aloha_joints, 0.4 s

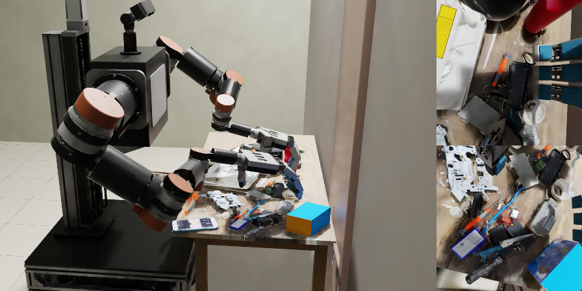R joints 144 -98 -6 73 -23 -62 -83, 442 -22 90, -19 6 -98, -96 20 20, 140, tips -101 -34 149, -162 -198 129, -135 -219 125, -105 -236 123. L joints -145 -95 -160 -78 -162 -89 66, 508 139 86, -14 -9 -99, 85 49 -16, 36, tips -101 64 136, -98 114 134, -72 129 133, -42 139 125. Camera 477 -1714 864, -10 93 -34, 99 10 0
[-2.534, -1.655, -2.790, -1.369, -2.820, -1.560, 1.154, 0.25, -0.101, 0.064, 0.136, -0.098, 0.114, 0.134, -0.072, 0.129, 0.133, -0.042, 0.139, 0.125, 2.511, -1.712, -0.106, 1.272, -0.404, -1.079, -1.454, 0.99, -0.101, -0.034, 0.149, -0.162, -0.198, 0.129, -0.135, -0.219, 0.125, -0.105, -0.236, 0.123]

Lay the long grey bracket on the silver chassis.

[-2.526, -1.682, -2.768, -1.390, -2.813, -1.596, 1.156, 0.28, -0.102, 0.065, 0.136, -0.098, 0.114, 0.134, -0.071, 0.129, 0.132, -0.042, 0.139, 0.125, 2.473, -1.678, -0.105, 1.364, -0.443, -1.148, -1.474, 0.99, -0.101, -0.035, 0.149, -0.162, -0.197, 0.129, -0.135, -0.220, 0.124, -0.105, -0.237, 0.123]
